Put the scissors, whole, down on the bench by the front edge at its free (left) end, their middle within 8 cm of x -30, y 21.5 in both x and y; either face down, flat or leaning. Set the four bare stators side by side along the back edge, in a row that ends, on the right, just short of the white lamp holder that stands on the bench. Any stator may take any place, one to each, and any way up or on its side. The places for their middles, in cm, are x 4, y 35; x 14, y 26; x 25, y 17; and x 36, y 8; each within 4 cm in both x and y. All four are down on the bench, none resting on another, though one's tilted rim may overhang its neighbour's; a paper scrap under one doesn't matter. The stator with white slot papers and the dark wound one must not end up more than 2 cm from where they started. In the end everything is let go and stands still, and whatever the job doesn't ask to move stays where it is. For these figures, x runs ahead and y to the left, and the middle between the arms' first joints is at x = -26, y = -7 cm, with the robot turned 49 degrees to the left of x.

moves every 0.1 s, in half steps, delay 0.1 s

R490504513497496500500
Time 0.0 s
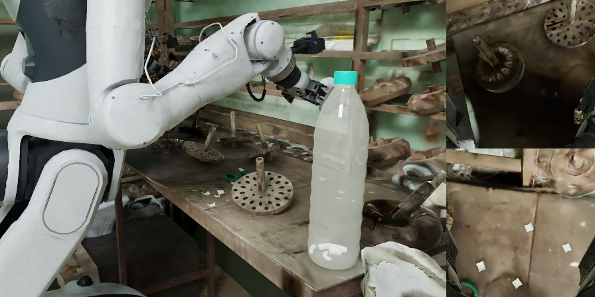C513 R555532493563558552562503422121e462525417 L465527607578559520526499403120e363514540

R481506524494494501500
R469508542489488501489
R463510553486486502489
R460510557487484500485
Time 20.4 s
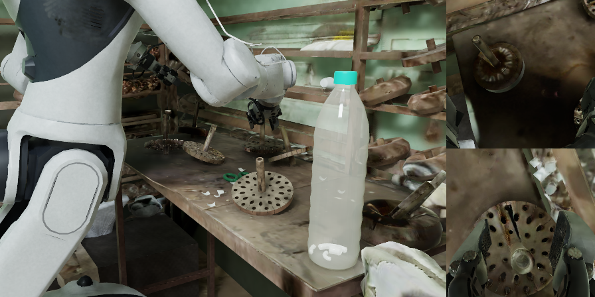C513 R531558568492567574598492517060e502508453 L465527607578559520526499403120e363514540

R503512492
R501508496
R500504497
hold
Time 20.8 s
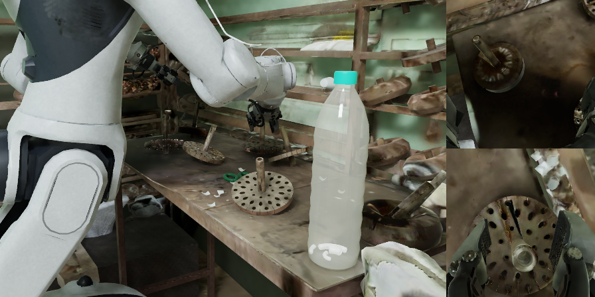C513 R531560567493568573598493517060e502509453 L465527607578559520526499403120e363514540

hold
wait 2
R501480488
R501460476
R502438466
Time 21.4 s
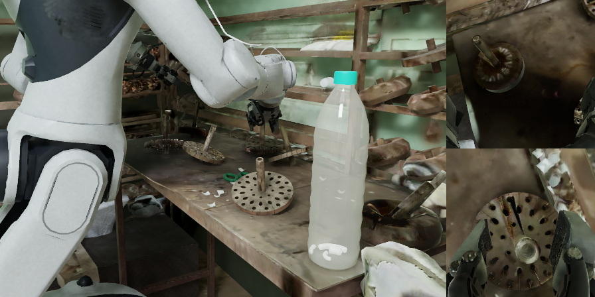C513 R531558565493569572598493517060e503509451 L465527607578559520526499403120e363514540

R499428459
R491438457500502503500
R482450458499504507500
R468468457497504513500
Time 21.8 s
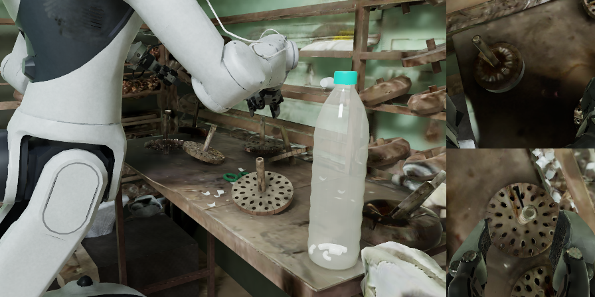C513 R530546557492569572599495516060e504510442 L465527607578559520526499403120e363514540

R461478456496506515500
R453490456495508516500
R449496458496508518500
R448500459498506519500
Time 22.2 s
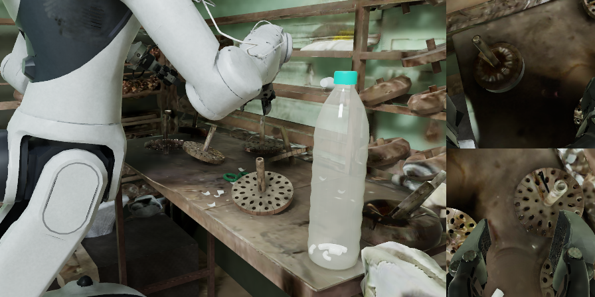C513 R521542548488571570599506511060e501513435 L465527607578559520526499403120e363514540

R448502459500508520500
R448500459500508520500
R448500459500508520500
R454500461501508518500
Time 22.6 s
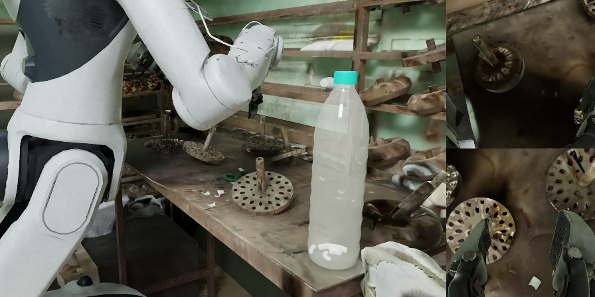C513 R510542540482569570598520505060e496516426 L465527607578559520526499403120e363514540

R460502466500506516500
R468502472501504511500
R483500486502502507500
R486500489502504507500
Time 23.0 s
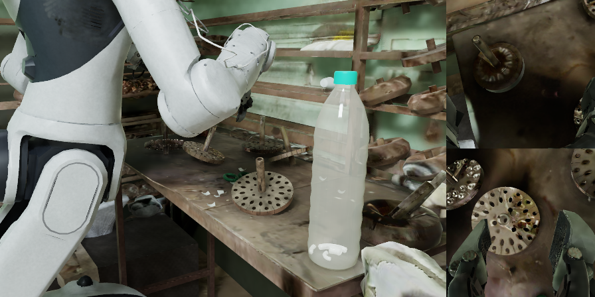C513 R503542533478567571596529501060e491517420 L465527607578559520526499403120e363514540

R486498489502504507500
R484498488501502506500
R487498490501502506500
R489498491501502506500e501496483
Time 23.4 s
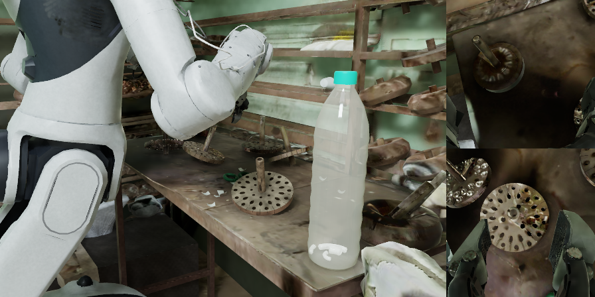C513 R500542531477566572594533500060e489518417 L465527607578559520526499403120e363514540

R489500491502502504500e499494482
R489500491502502504500
R489500491
R495498496
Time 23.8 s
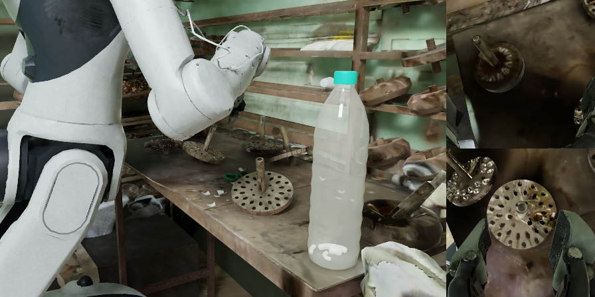C513 R497542529476564573593536499060e489517414 L465527607578559520526499403120e363514540

hold
hold
hold
R494516511
R488534519
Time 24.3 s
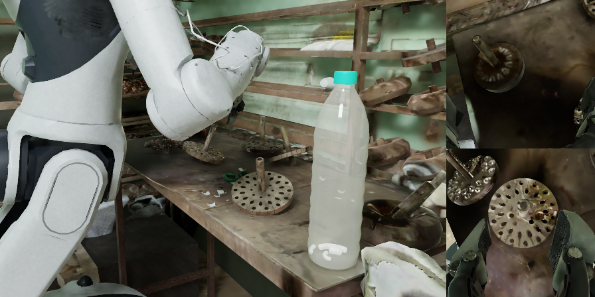C513 R497543529476564573593536498060e488517413 L465527607578559520526499403120e363514540

R479552524
R476556527
R475556529
R476554527
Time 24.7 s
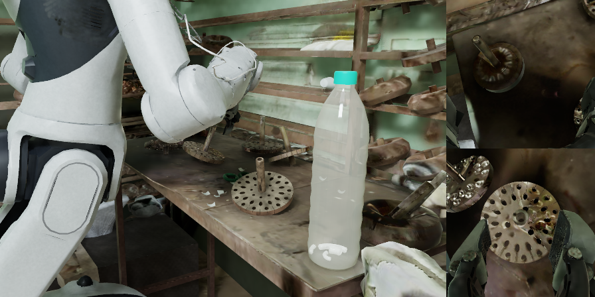C513 R494552534477564573593536498060e485519416 L465527607578559520526499403120e363514540

R482540519
R486530514
R494516508499500502460
R496506502499500502460
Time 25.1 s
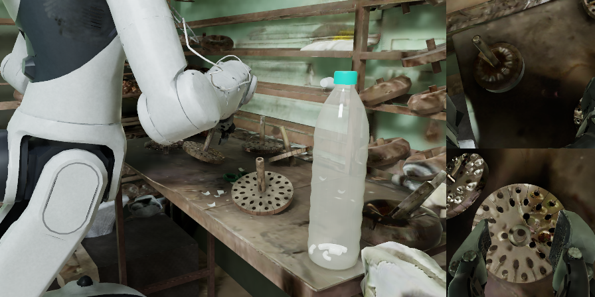C513 R491559538476564573593537498054e483521419 L465527607578559520526499403120e363514540

R499500502500500500460
R499500502500500500471
R499500502500500500484
R499500502500500500483
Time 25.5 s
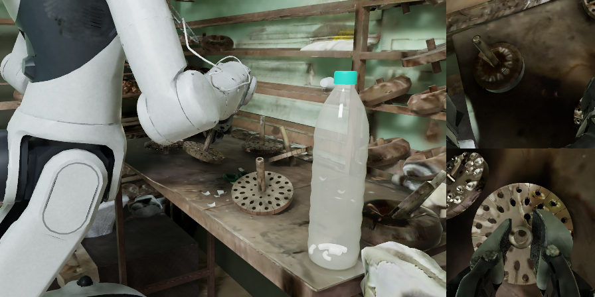C513 R491560538476564573593537498018e483521420 L465527607578559520526499403120e363514540

R499500502500500500483
R504476498
R509452495
R518434496
R523422503508500499490
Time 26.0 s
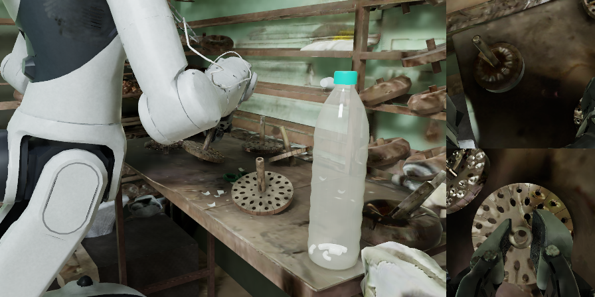C513 R491557536475566571593538497018e484521419 L465527607578559520526499403120e363514540

R515450504507500498490
R508472506
R502484507
R502484507
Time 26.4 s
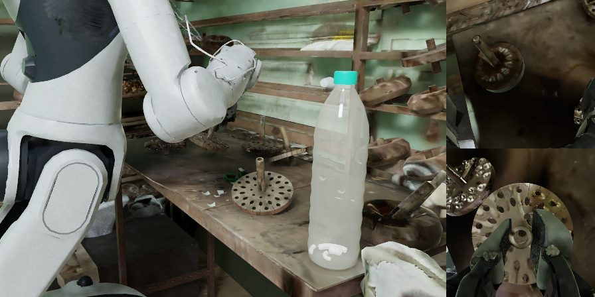C513 R494551536476565572593537497018e486520419 L465527607578559520526499403120e363514540

R502484507
R501484506
R501488506
R502492504
R502496501
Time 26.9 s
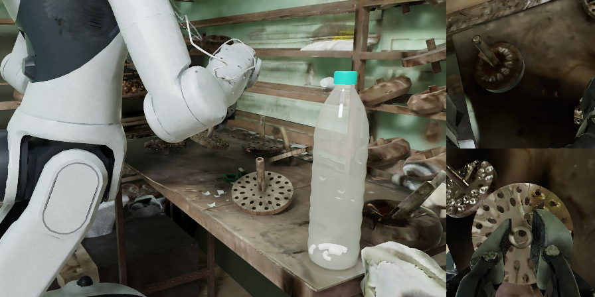C513 R494549536476565573593537498018e486520419 L465527607578559520526499403120e363514540

hold
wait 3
R516486487500508500490
R532474472500518500490
R548476462500522500490
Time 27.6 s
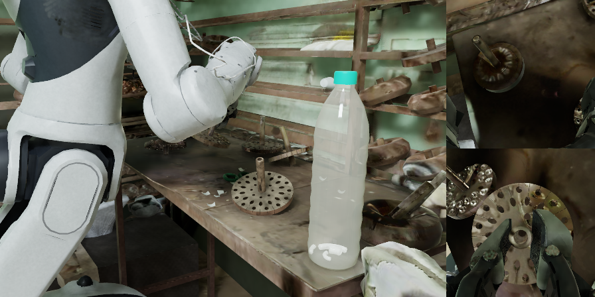C513 R496547535479564574593537494018e486519417 L465527607578559520526499403120e363514540

R550486456499524502490
R553494452499526502490
R553498452500524500490
R554502454498522499490
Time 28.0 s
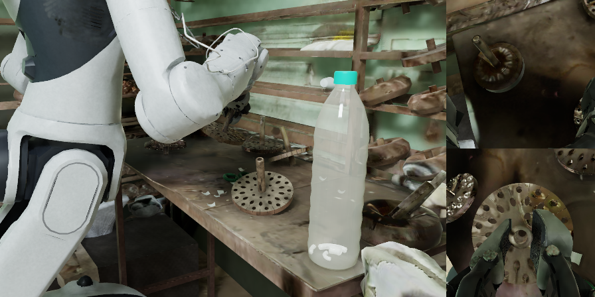C513 R506543527492564577590538478018e484518409 L465527607578559520526499403120e363514540

R559504455498524499490
R561502459500524500490
R561502461499524502490
R564504464497524500490
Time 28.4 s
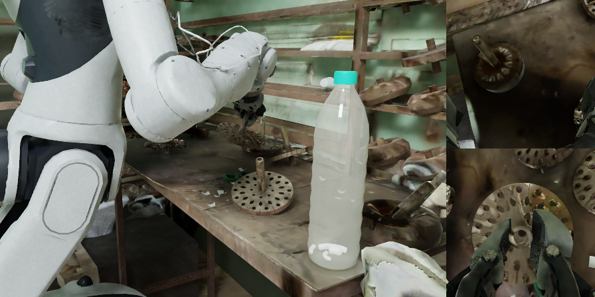C513 R517543519505564577585538464018e482516403 L465527607578559520526499403120e363514540

R566502465498524499490e485502493
R567504464498526499490e485504496
R567506466500526500490
R566506468500524500490
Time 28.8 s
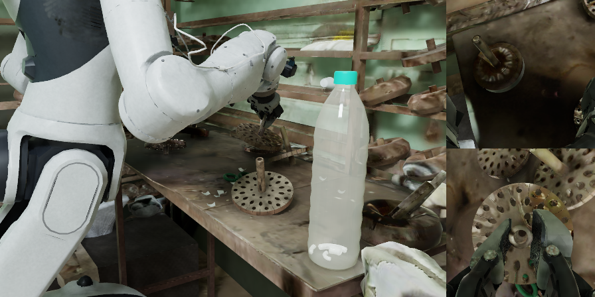C513 R530543513518564575578537449018e480516402 L465527607578559520526499403120e363514540

R569506468497524500490
R569504468497524500490
R572500470498524499490
R572500470501526498490
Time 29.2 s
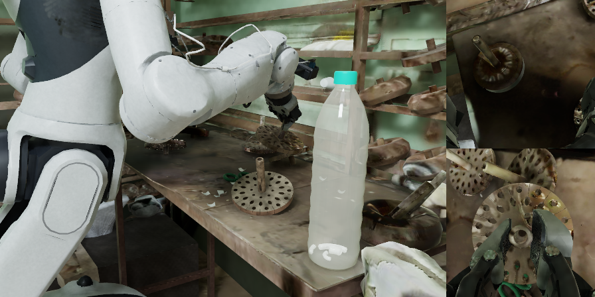C513 R543544507530564571568538437018e480516402 L465527607578559520526499403120e363514540

R572500470500526500490
R570502469498524499490
R572500470498524499490
R572510470498528499490
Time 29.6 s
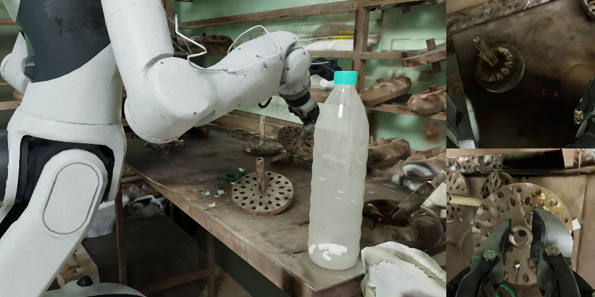C513 R556544502542564564556538426018e481517404 L465527607578559520526499403120e363514540

R571518472498530499490
R539514483498518499490
R520524490498514499490e485514522
R516538492498518499490
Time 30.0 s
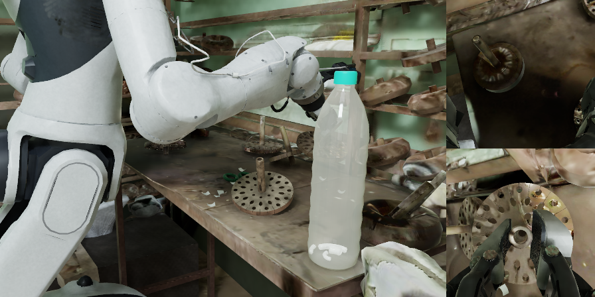C513 R566547498552564557543537418018e481518408 L465527607578559520526499403120e363514540

R513546490499520502490
R505528494499510502490
R501522498500504500490
R502524497498504499490
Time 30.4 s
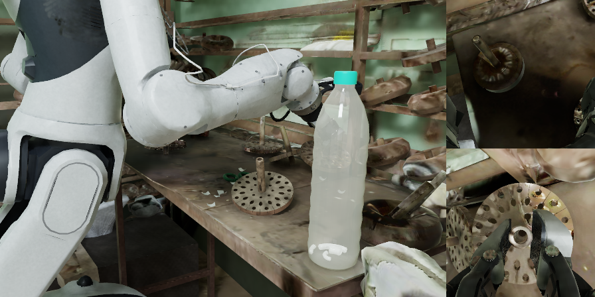C513 R568553498557564552535538414018e478521412 L465527607578559520526499403120e363514540

R500526497497506500490
R500522497
R501518498498504499490
R502518497
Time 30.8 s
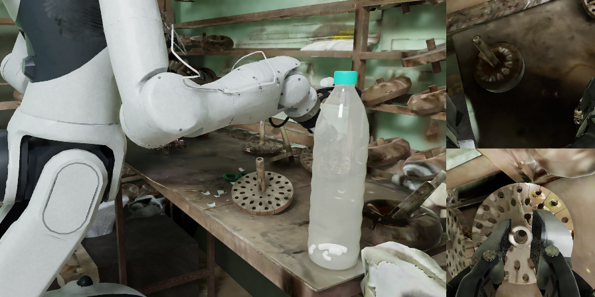C513 R568556498559564550532538413018e476522413 L465527607578559520526499403120e363514540

R500518497497504500490
R500518497
R500512497
R501508498498500499540
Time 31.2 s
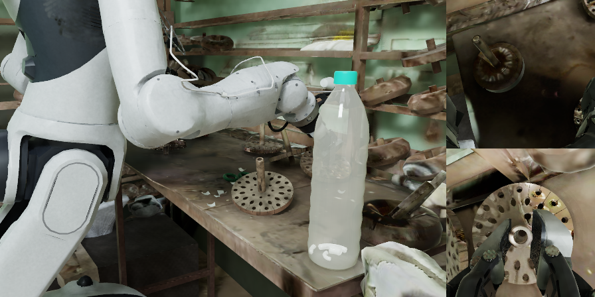C513 R568559498560564548530538412018e475522414 L465527607578559520526499403120e363514540

R501504498498500499540
R498508496497500500536
R495516493496500502517
R495516493496500502505
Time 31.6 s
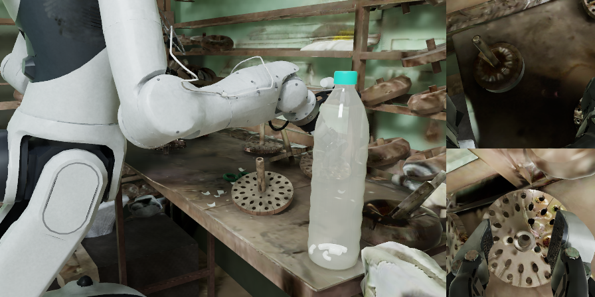C513 R569558498561562549531538413057e475522414 L465527607578559520526499403120e363514540

R495516493
R495510496
R498506499
hold
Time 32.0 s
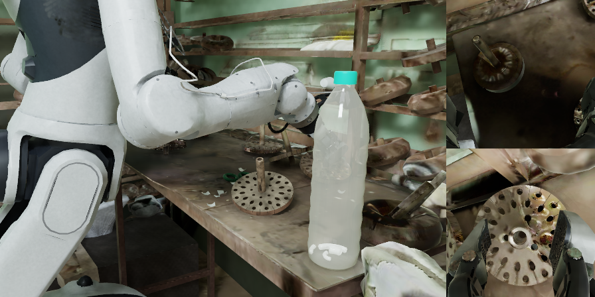C513 R568559498561563548530537412060e475522414 L465527607578559520526499403120e363514540

hold
hold
hold
R491478488
R481456475
